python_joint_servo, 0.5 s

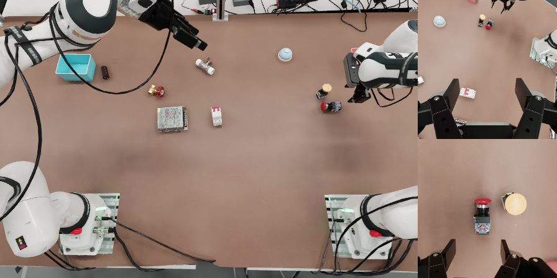R joints 18 -3 -16 -145 2 143 -89, 452 -509 134, -1 5 -100, 100 -2 -1, 64. L joints -63 -9 26 -115 -42 129 47, 437 67 471, 0 -71 -71, -89 -32 32, 75. Camera -44 27 1030, 33 3 -95, 0 -100 -3
right.servo_j([0.310, -0.047, -0.284, -2.539, 0.039, 2.502, -1.558])
right.gripper.move(0.064)
left.servo_j([-1.094, -0.158, 0.458, -2.006, -0.732, 2.246, 0.822])
left.gripper.move(0.075)

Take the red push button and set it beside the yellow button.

finish()
